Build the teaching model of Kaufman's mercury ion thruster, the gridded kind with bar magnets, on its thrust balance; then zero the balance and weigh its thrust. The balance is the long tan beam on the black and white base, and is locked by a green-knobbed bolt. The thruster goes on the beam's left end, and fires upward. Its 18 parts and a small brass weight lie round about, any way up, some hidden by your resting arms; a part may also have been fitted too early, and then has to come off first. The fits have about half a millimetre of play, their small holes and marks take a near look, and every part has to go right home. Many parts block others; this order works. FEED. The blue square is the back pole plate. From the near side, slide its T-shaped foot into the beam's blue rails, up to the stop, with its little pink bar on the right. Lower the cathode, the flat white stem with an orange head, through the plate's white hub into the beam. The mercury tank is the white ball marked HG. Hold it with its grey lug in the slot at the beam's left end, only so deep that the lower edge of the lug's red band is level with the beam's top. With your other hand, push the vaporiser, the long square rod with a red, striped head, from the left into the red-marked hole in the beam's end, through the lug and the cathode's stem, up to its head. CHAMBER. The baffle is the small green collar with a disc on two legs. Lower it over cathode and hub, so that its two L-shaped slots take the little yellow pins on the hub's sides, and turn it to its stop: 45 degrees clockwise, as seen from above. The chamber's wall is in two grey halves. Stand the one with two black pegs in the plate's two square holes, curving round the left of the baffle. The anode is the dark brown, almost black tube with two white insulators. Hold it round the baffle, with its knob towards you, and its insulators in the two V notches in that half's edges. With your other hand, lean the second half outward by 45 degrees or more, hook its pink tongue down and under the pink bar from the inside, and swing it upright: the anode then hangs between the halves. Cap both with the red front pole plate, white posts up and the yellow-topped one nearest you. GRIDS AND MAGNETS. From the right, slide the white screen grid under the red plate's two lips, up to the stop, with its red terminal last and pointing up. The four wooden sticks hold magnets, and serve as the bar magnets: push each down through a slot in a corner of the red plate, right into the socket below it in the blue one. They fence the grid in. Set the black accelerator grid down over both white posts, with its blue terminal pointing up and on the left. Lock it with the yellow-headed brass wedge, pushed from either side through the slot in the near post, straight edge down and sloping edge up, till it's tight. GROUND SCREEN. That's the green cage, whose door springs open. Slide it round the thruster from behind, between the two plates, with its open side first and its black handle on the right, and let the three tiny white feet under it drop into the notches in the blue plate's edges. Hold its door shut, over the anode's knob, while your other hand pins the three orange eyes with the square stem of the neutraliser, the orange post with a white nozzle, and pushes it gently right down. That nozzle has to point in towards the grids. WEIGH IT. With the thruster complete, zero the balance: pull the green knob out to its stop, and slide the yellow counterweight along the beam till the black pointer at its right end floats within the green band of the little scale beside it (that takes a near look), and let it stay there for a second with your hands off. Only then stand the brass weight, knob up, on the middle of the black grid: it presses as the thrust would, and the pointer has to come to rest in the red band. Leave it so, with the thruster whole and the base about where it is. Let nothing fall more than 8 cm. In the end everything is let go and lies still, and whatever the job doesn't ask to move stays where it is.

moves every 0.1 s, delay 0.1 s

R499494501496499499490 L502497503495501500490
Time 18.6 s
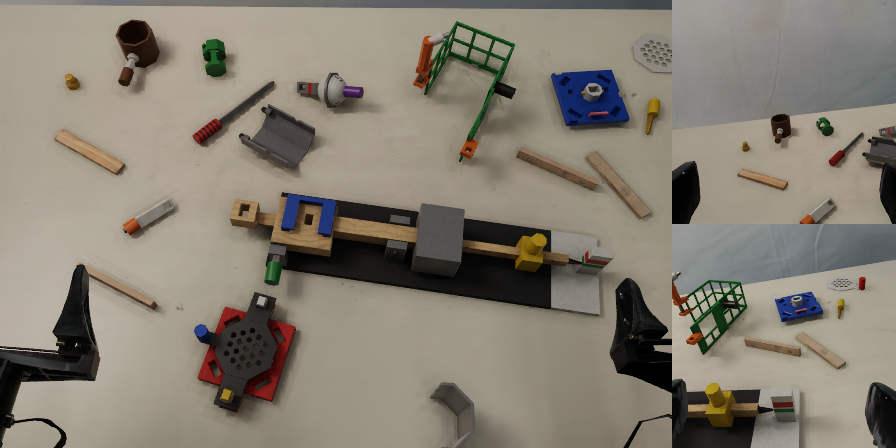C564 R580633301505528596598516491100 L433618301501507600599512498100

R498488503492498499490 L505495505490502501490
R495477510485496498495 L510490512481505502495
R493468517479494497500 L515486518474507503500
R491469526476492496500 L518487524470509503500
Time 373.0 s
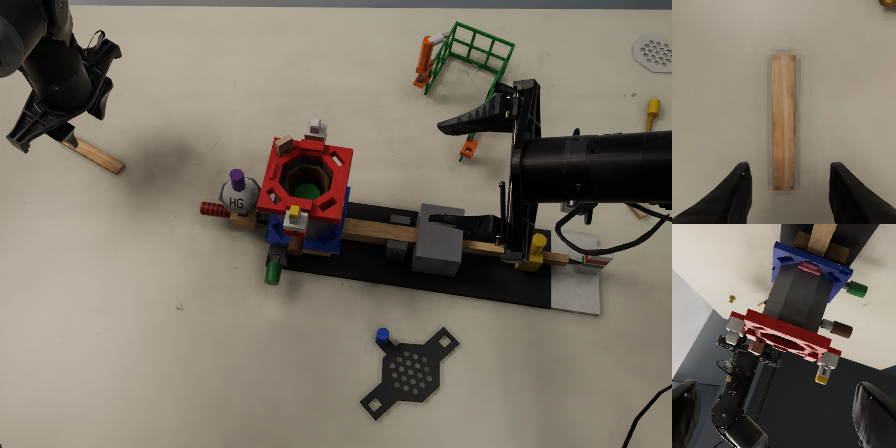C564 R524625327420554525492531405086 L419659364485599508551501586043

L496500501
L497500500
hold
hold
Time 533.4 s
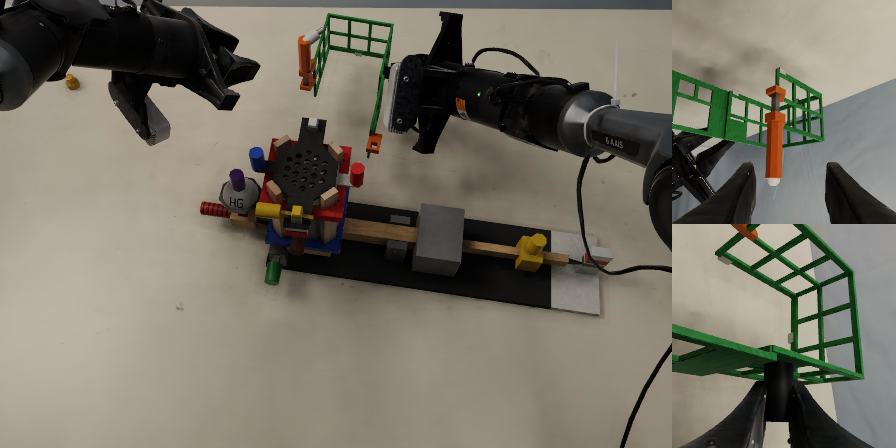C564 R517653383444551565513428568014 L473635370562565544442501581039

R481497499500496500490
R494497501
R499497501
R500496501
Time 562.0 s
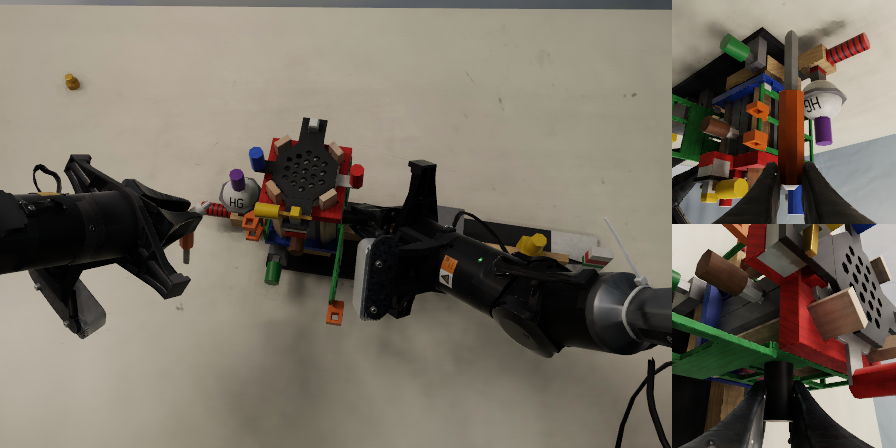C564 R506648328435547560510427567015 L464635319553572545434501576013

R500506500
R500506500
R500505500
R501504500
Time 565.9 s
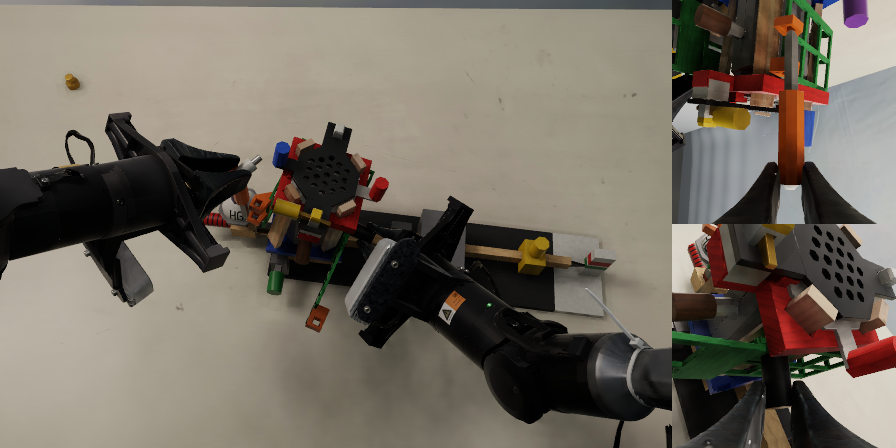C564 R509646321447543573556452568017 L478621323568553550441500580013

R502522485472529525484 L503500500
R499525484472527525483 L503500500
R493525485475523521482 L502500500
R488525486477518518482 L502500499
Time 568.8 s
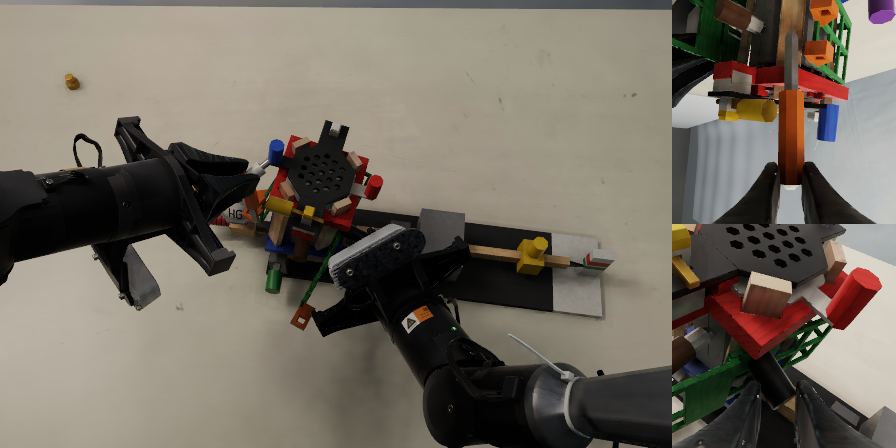C564 R507648320466544583588485544021 L479620322570552549442503581013

L486502487501500501490
L484506486
L479513488500500502490
L476517490500500503490
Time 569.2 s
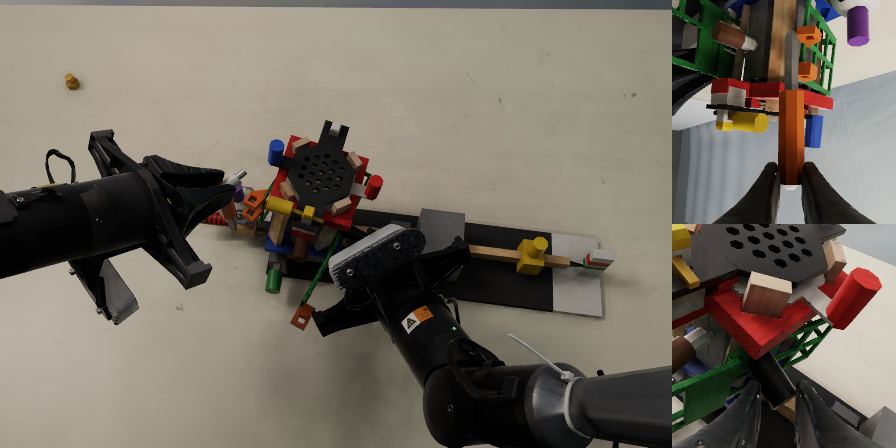C564 R507648320466544583588485544021 L473622320568553551439502580013

L477522493500499503490
L479526496500498503490
L482529498499497503490
L485530501499496503490
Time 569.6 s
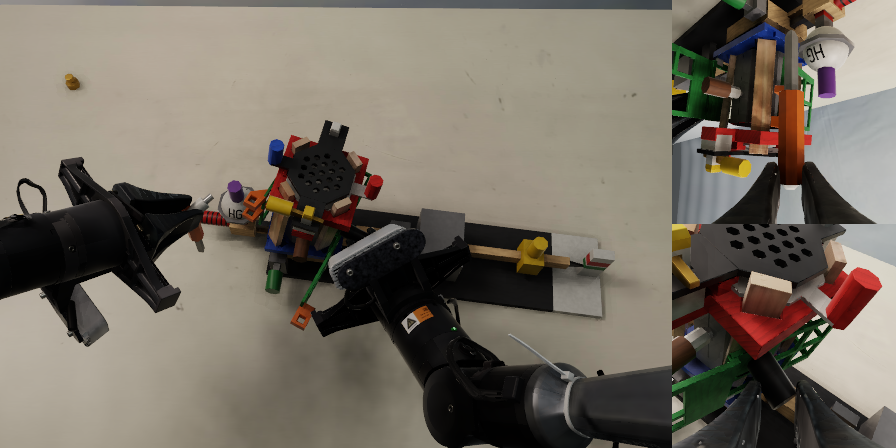C564 R507648320466544583588485544021 L465630318564556552437500578013

L488526502499497502490
L490520503499497502490
L494511502
L498505501
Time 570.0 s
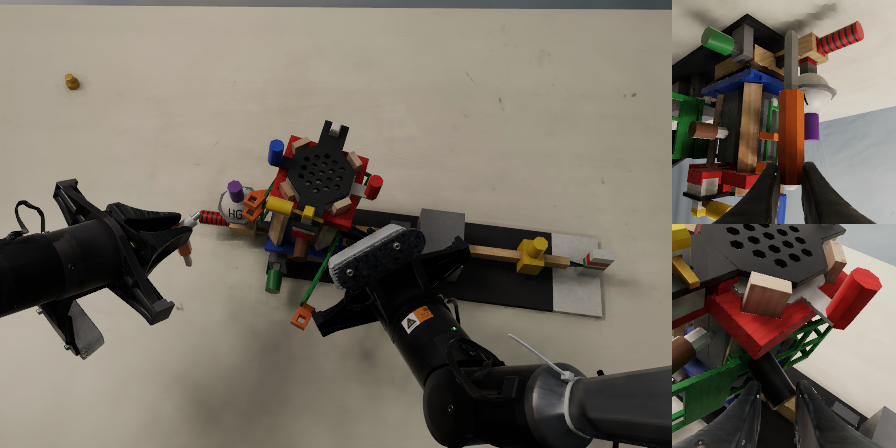C564 R507647320466544583588485544021 L461638317561559554435499576013

L499502501
hold
hold
hold
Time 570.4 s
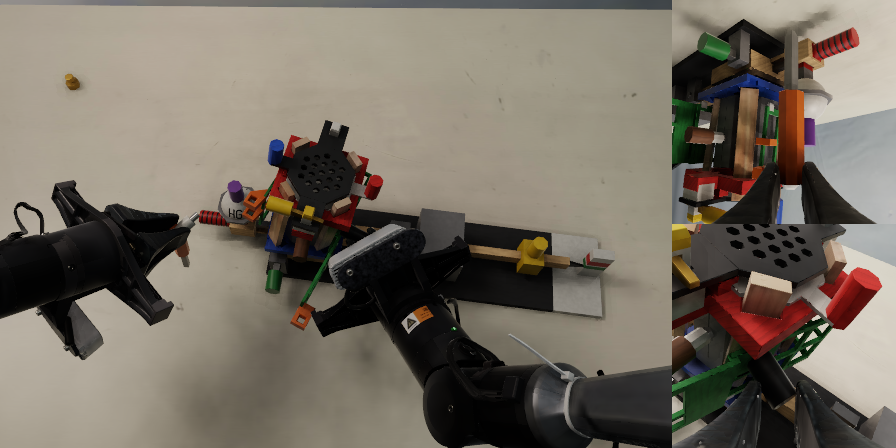C564 R507647320466544583588485544021 L460639318560559554434499575013

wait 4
R500500501500500499490
R499500501500499498490
R499500501500498497490
R499500501500498497490
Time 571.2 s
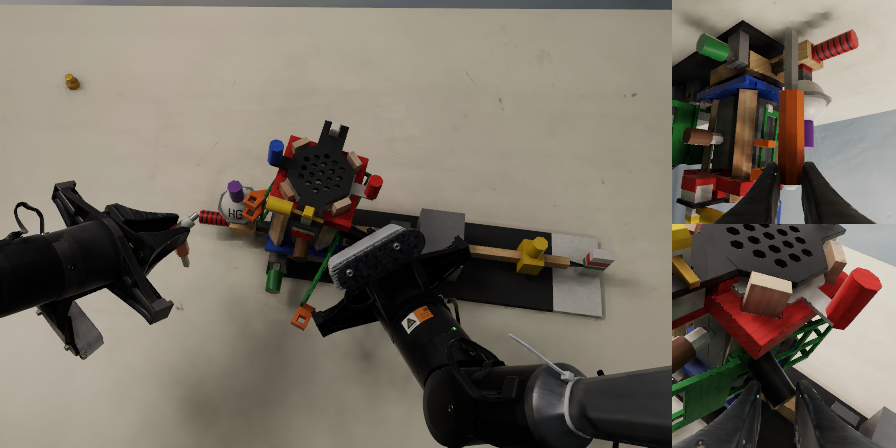C564 R507647320466544583588484545020 L460639318560559554434499575013

R499500501500498497490
R498499501500498497490
R498499502500498497490
R498499502499497497490
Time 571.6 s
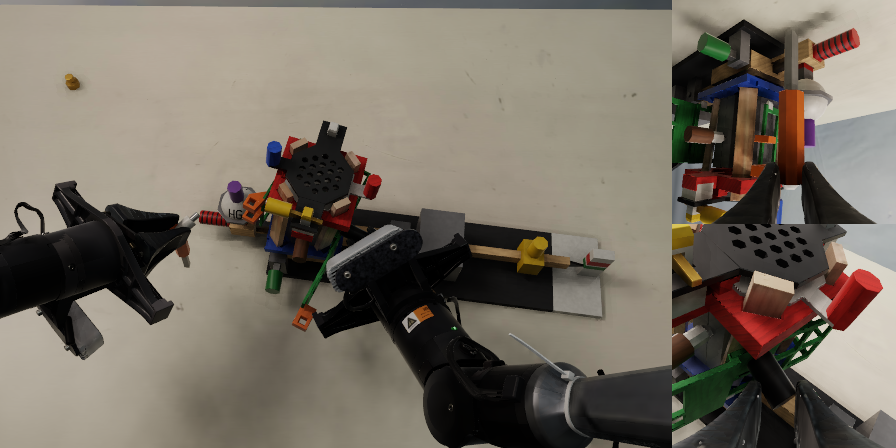C564 R508647321466544583587481546020 L461639318560559554434499575013

R498499502499498498490
R498500502499498498490
R498499501
R498499501
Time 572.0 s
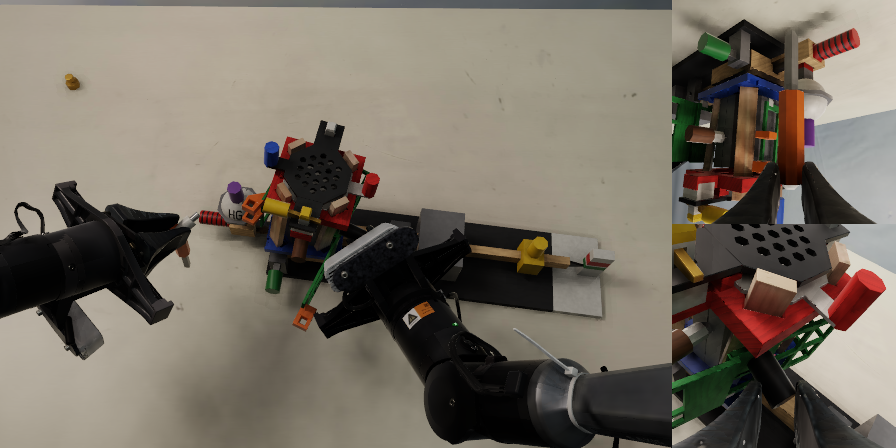C564 R508648321466546582585478548020 L461639318560559554434499575013

R497499501
R498498501
R498498501
R498498501
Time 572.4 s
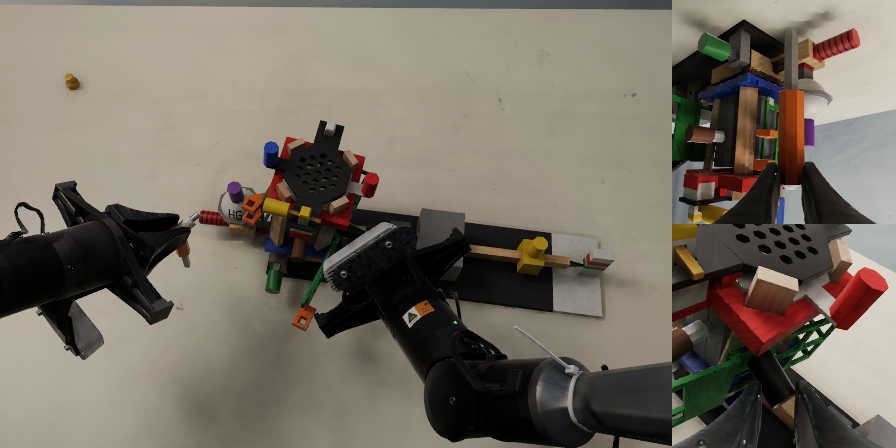C564 R508648321465546582585478548020 L461639318560559554434499575013

R498498501
R498498501
R499499500
hold
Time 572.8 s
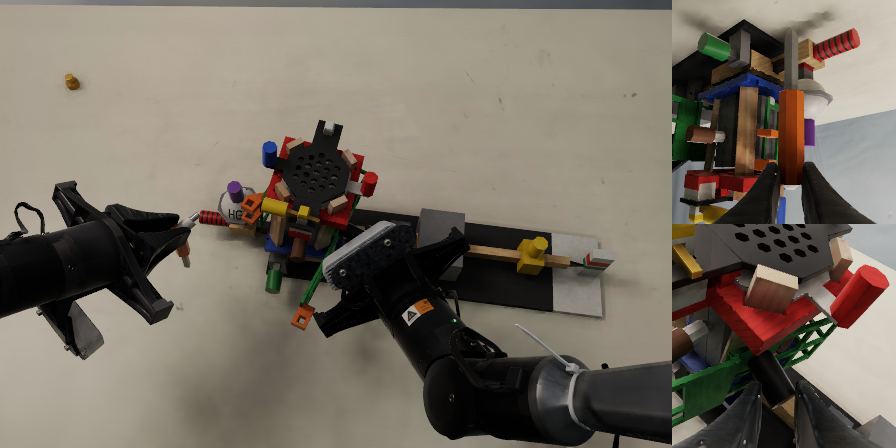C564 R507648321465547581584478549020 L461639318560559554434499575013

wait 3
R500498501501498500490
R500497501501497500490
R501496501501496499490
R501495501502495499490
R502495501502495499490
R502494501502495499490
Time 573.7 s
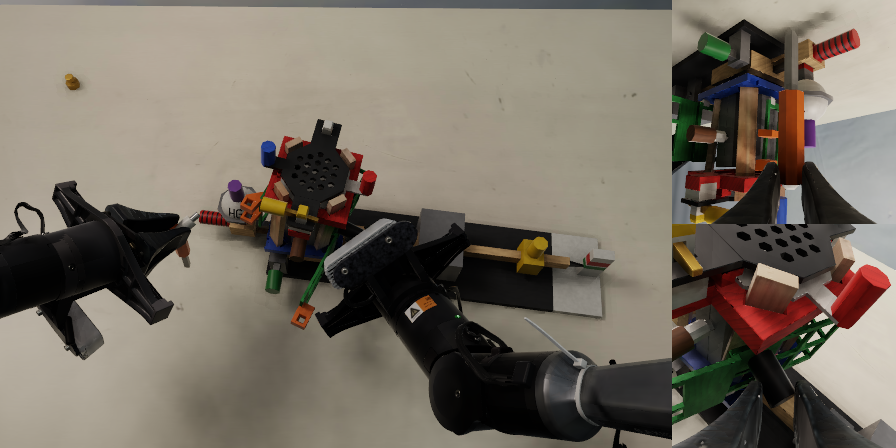C564 R507648321463547580583478552019 L461639318560559554434499575013

R502493501502495499490
R502492501503495499490
R502492502503495499490
R502492502503495499490
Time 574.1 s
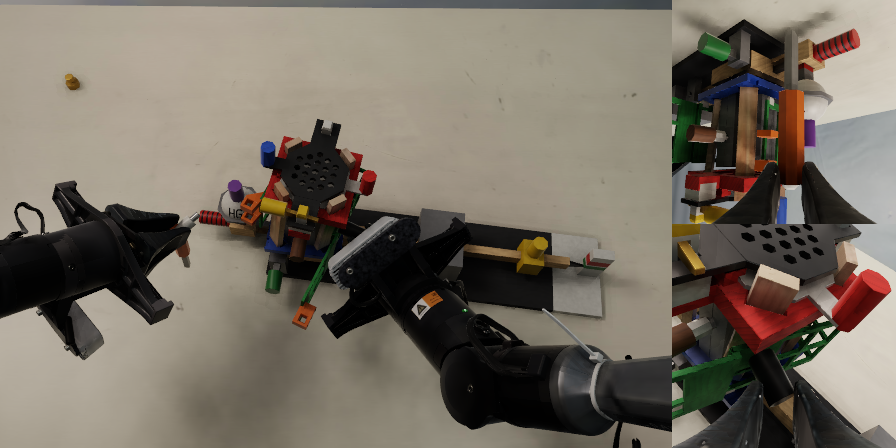C564 R508647321459548578580476556019 L461639318560559554434499575013

R502493501502497500490
R501495500
R502497500
R502497500
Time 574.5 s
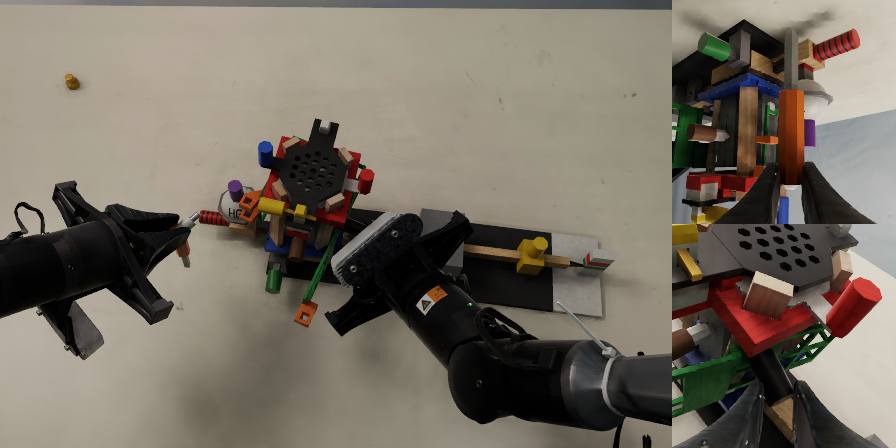C564 R508646322457547577578476558018 L461639318560559554434499575013

R502497500
R501497500
R501498500
R500498501
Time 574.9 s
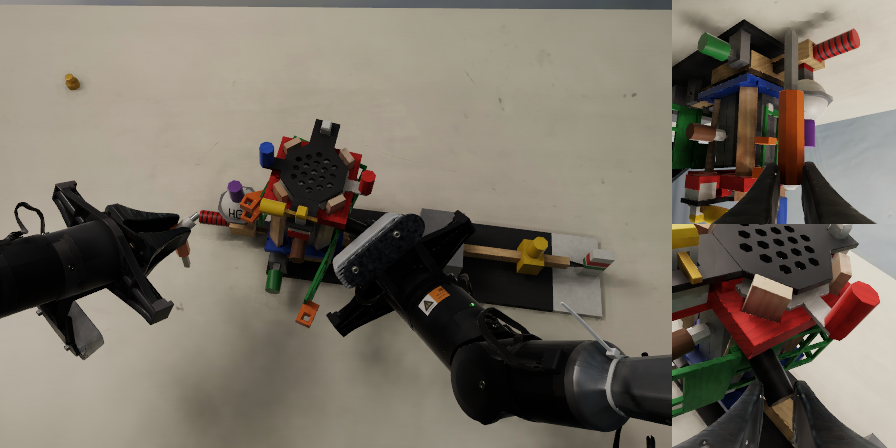C564 R508646322457547577578476558018 L461639318560559554434499575013

R500498501
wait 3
R500498501501499499490
R500498501501498498490
R500498502501497498490
R499498502501497498490
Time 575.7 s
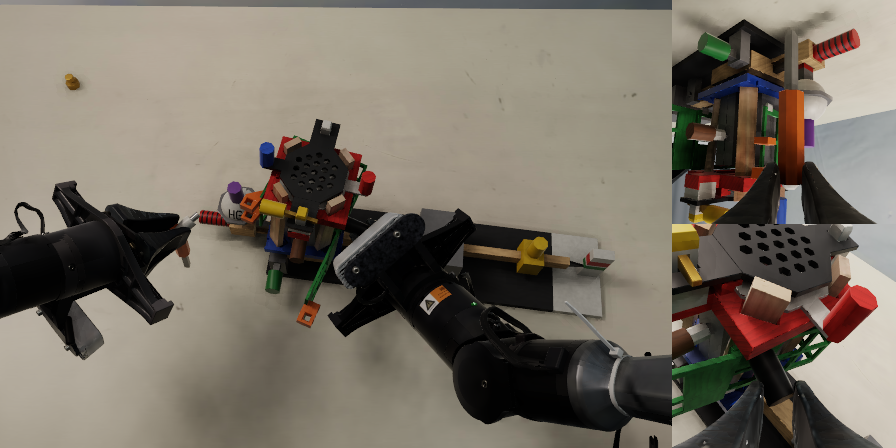C564 R508645322456547577577474559018 L461639318560559554434499575013

R499498501501496497490
R499500501500496497490
R498500501500496497490
R497500501500496497490
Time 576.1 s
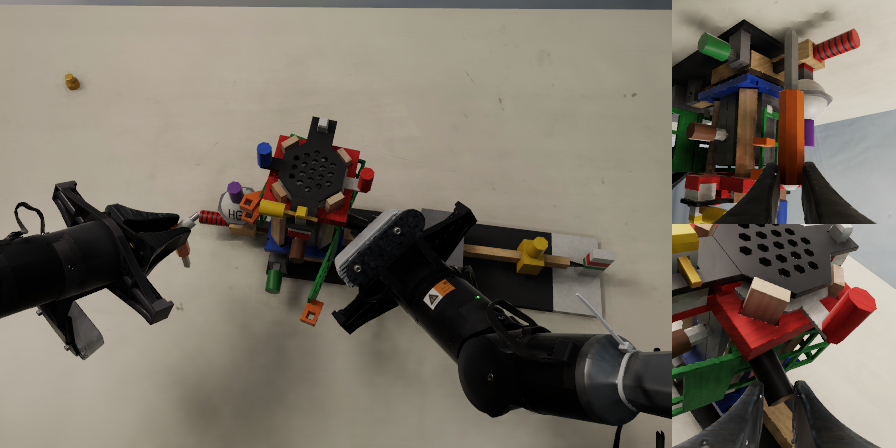C564 R508644323455547576574472561018 L461639318560559554434499575013

R497499500500497497490
R497499500500496497490
R497499500500497498490
R497500500
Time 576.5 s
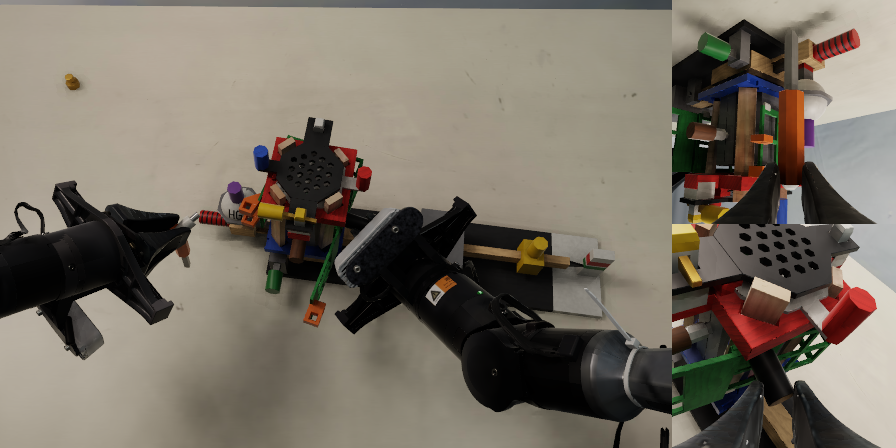C564 R508644323454548575571469563018 L461639318560559554434499575013

R497500500
R497500500
R497501500
R498500500
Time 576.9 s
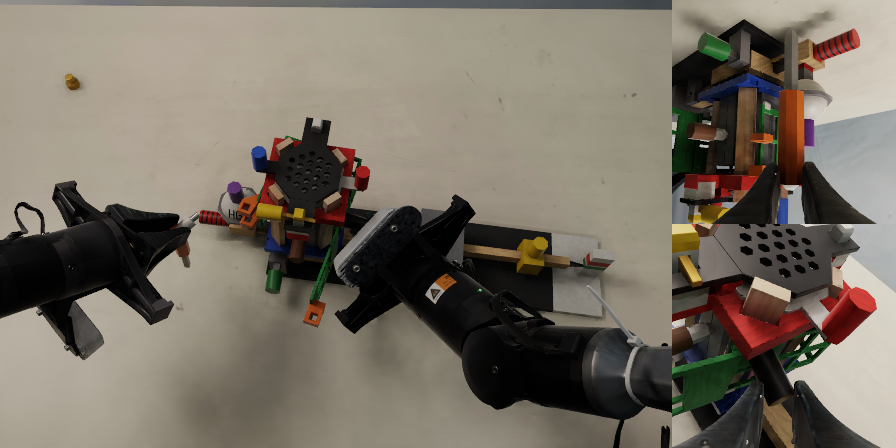C564 R508644323453548574570469564018 L461639318560559554434499575013

hold
hold
hold
hold
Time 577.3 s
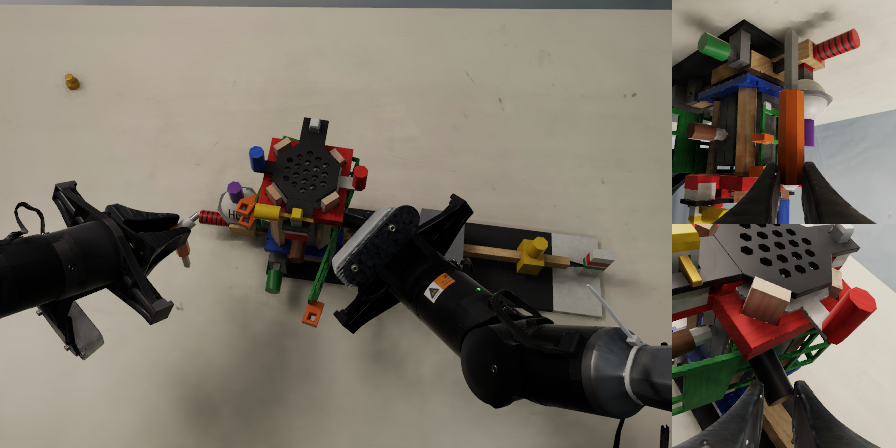C564 R507644323453548574570469565018 L461639318560559554434499575013

R500502500
R500503500
R500503500500500499490
R500504501
R500505501
R500505501499500498490
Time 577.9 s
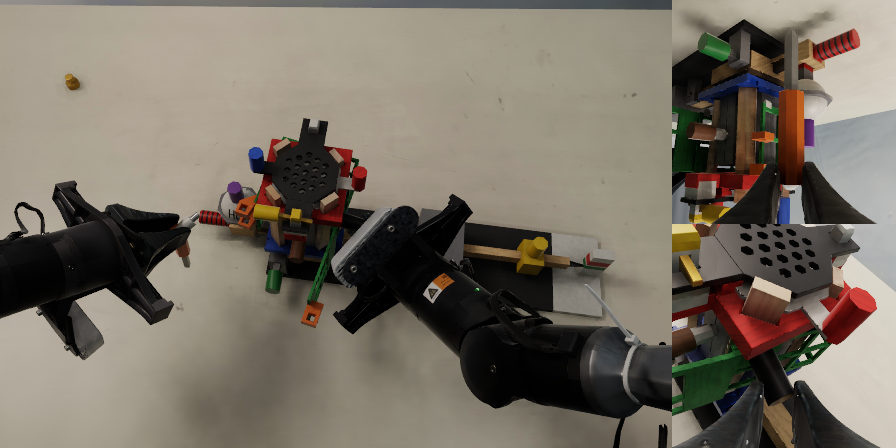C564 R507644323453548574569469565018 L461639318560559554434499575013

R500504501
R501505501
R502505501
R502504501
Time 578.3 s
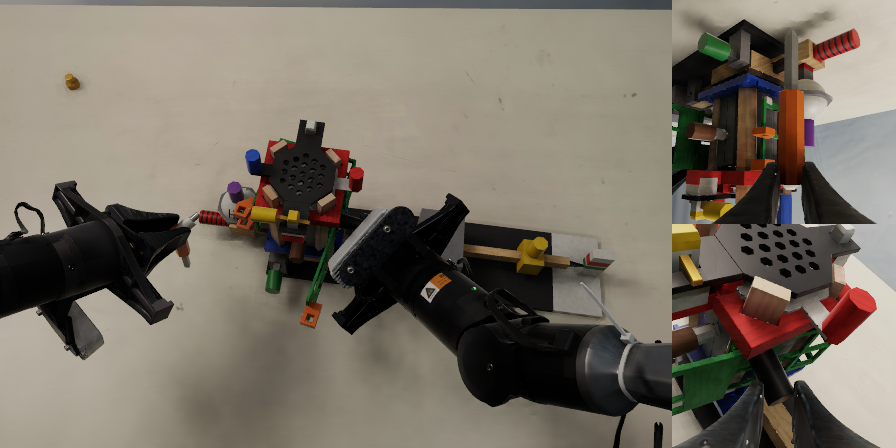C564 R507645323453549573568468565018 L461639318560559554434499575013

R502504500
R502504500
R501504500
R501503500
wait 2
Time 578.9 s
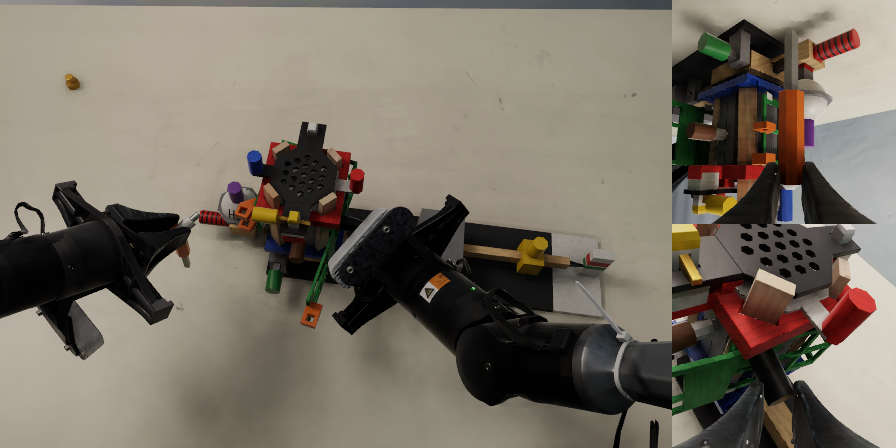C564 R507646323453550573569468565018 L461639318560559554434499575013

hold
R502500500
R502500500
R502501500
R502501499
R501502499
R500503498501499499490
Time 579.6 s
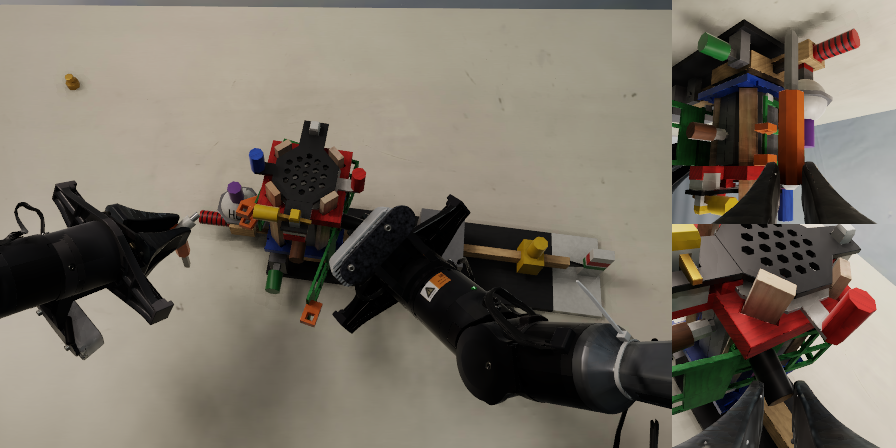C564 R507646323454550573569469565018 L461639318560559554434499575013

R500503498
R500504498
R501503498
R501503498
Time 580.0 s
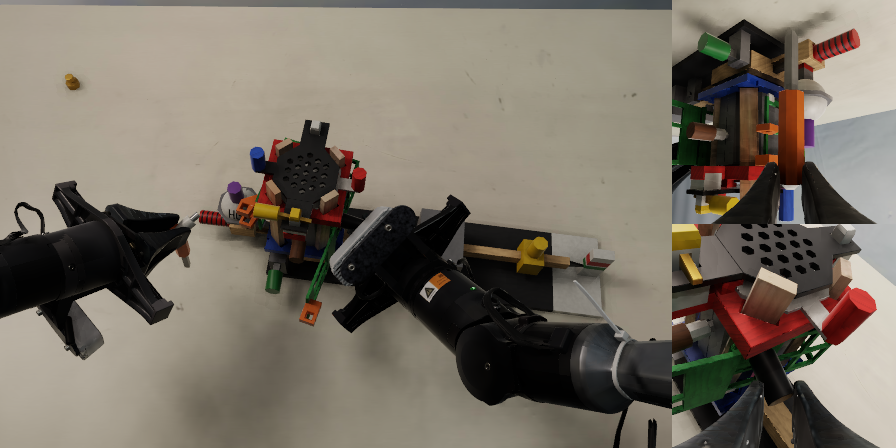C564 R507646323454549574570469564018 L461639318560559554434499575013

R501503498
R500503498
R500503498
R500503498
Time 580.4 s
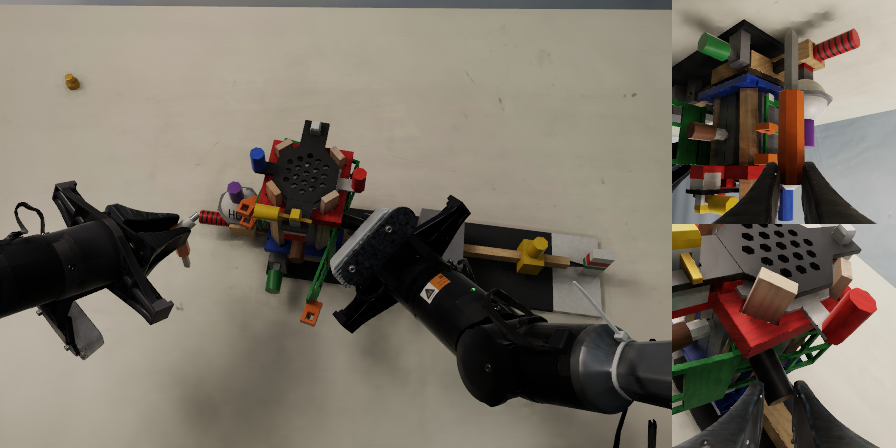C564 R507646323454549574569468565018 L461639318560559554434499575013

R501502499
hold
hold
hold
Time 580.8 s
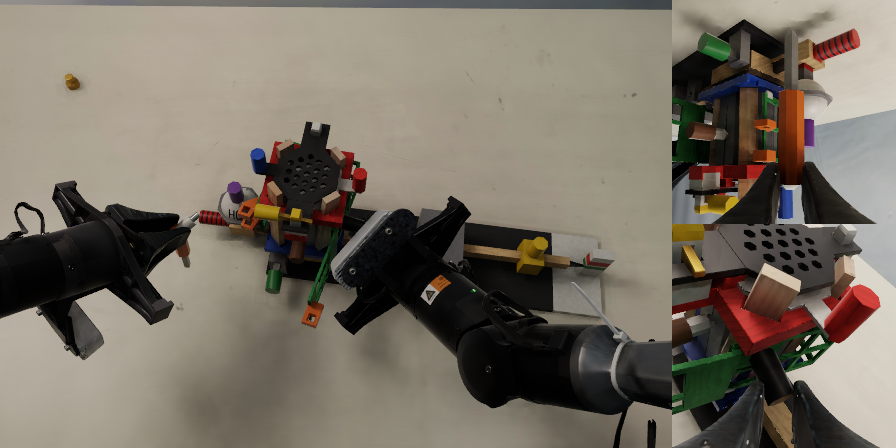C564 R508646323454549574569467565018 L461639318560559554434499575013

R501501500500498500490
R502500501500496500490
R503500501500495500490
R503500501500494500490
R502499500499494500490
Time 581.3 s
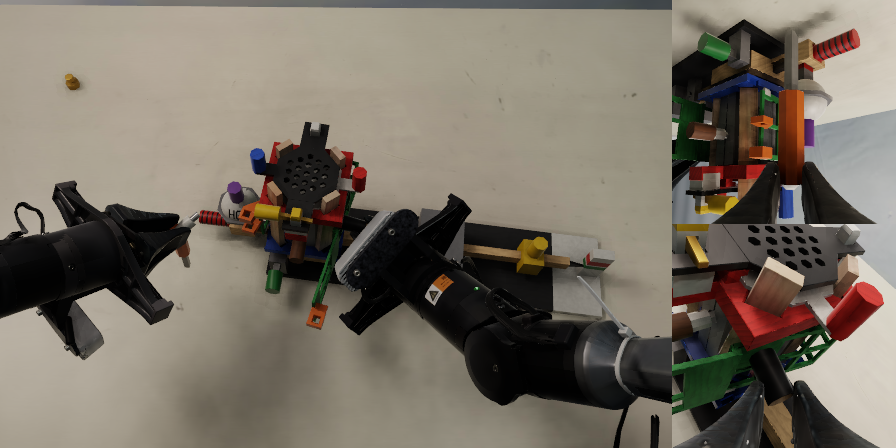C564 R508647324451549572566466567018 L461639318560559554434499575013

R502498499499494500490
R503498499499494500490
R503498499500494500490
R500498498499502501490
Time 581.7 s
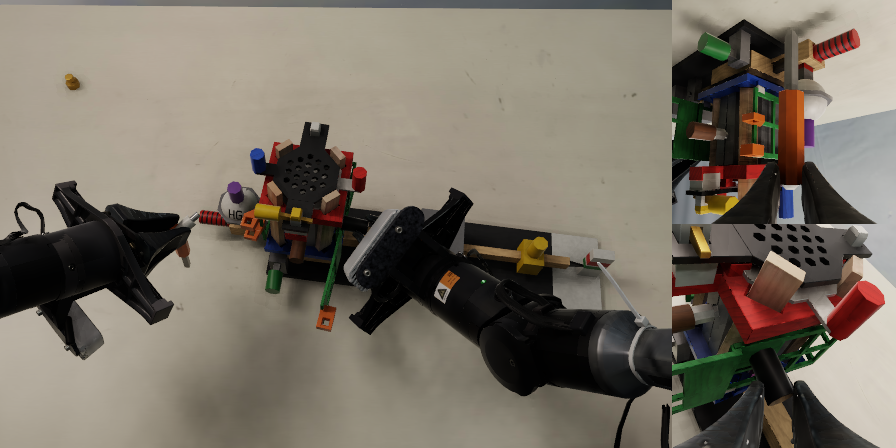C564 R509647324446549569561466572018 L461639318560559554434499575013

R497498497499510501490
R499498499499508501490
R501498502499503501490
R503498504500498501490
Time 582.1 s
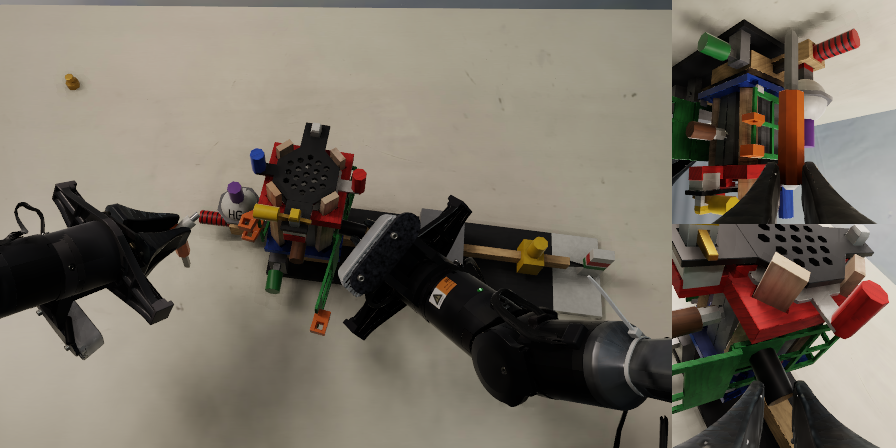C564 R508647322449549571564466569018 L461639318560559554434499575013

R503498504500496500490
R503500502500495500490
R502500500499494500490
R502499499499496500490
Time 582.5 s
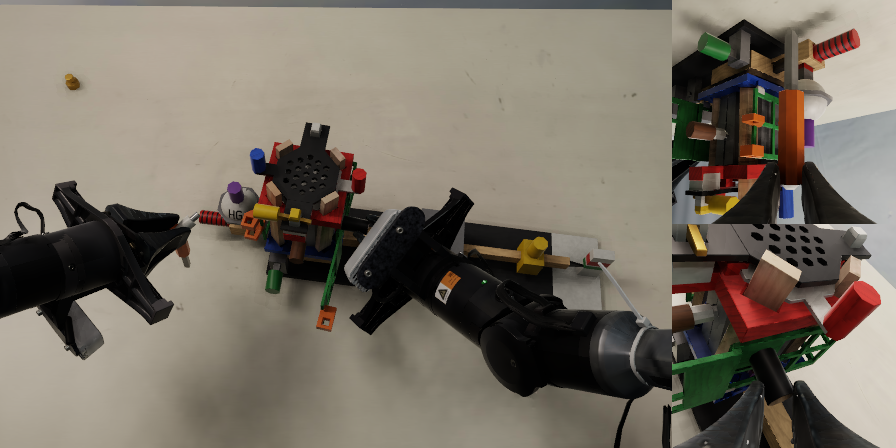C564 R509647324446549569561466572018 L461639318560559554434499575013

R501498499
R501498499
R502498500
R502498500
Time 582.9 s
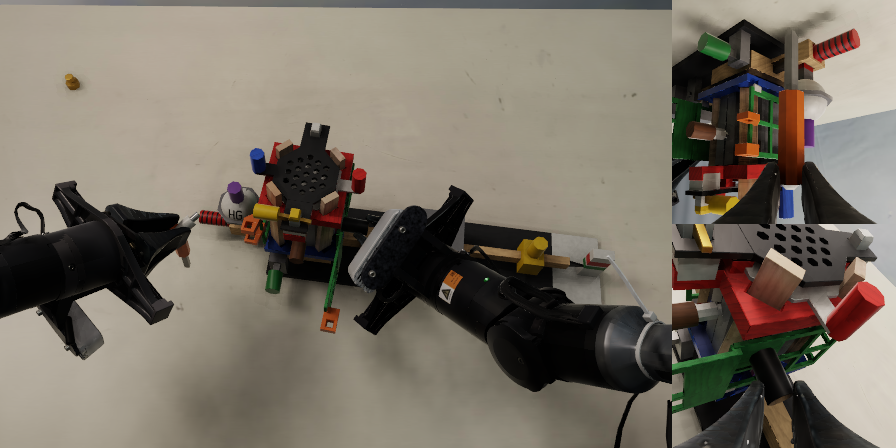C564 R509647324444549567558466574018 L461639318560559554434499575013

R501498500
hold
hold
hold
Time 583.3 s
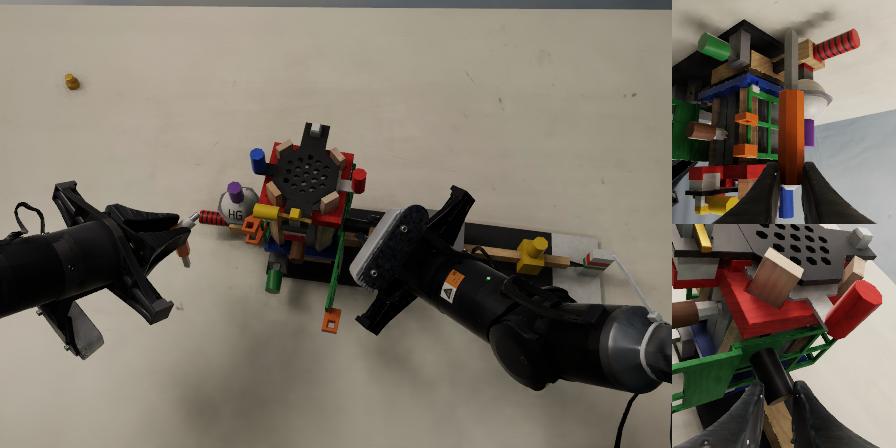C564 R509647323444550566558466574018 L461639318560559554434499575013

R501499501501499501490
R501498502501498502490
R502498502501497502490
R502498502501496501490
R502499502501496501490
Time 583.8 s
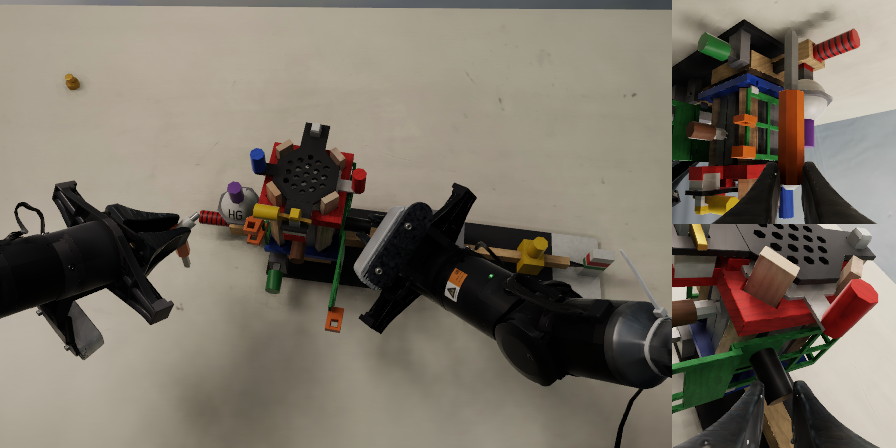C564 R509647324442549565557467575018 L461639318560559554434499575013

R502499501501497501490
hold
hold
hold
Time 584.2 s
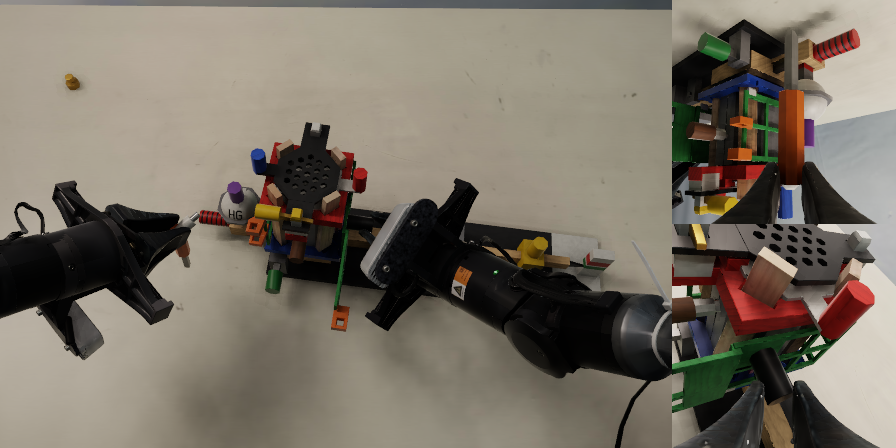C564 R510647324440549563555467577017 L461639318560559554434499575013

hold
R499500500
R498501500501499500490
R497502500
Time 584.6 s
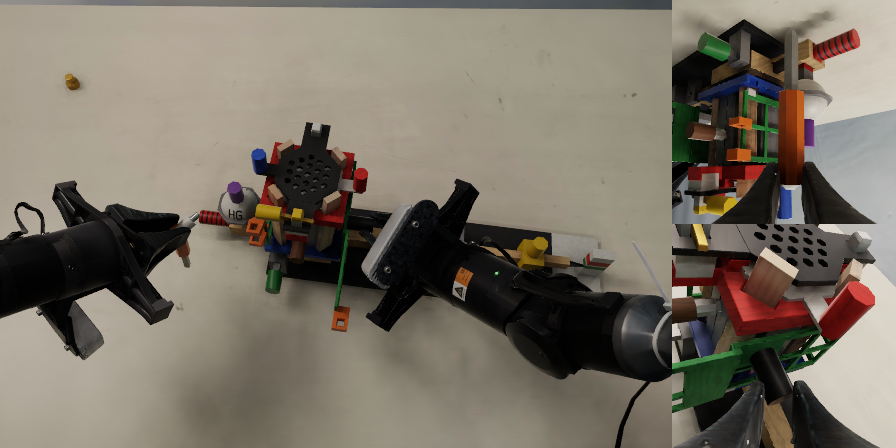C564 R510647324440548563555467577017 L461639318560559554434499575013

R497502500
R497503500
R497504500
R497504500
